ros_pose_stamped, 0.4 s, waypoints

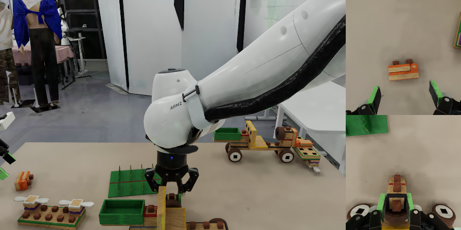R 444 -26 61, 0 1 -100, 1 -100 -1, 31. L 583 478 62, 14 -48 -86, -96 -26 -1, 81. Camera -138 -20 528, 93 -1 -36, -1 -100 0
right_pose: {position: {x: 0.4443, y: -0.0261, z: 0.0607}, orientation: {x: -1.000, y: -0.007, z: 0.000, w: 0.003}}
right_gripper: {position: 0.0314}
left_pose: {position: {x: 0.5832, y: 0.4778, z: 0.0617}, orientation: {x: 0.767, y: -0.586, z: 0.209, w: 0.156}}
left_gripper: {position: 0.0814}

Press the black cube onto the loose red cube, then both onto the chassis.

right_pose: {position: {x: 0.4965, y: -0.0496, z: 0.0918}, orientation: {x: -0.988, y: 0.153, z: 0.001, w: 0.003}}
right_gripper: {position: 0.0000}
left_pose: {position: {x: 0.5831, y: 0.4776, z: 0.0619}, orientation: {x: 0.767, y: -0.586, z: 0.209, w: 0.156}}
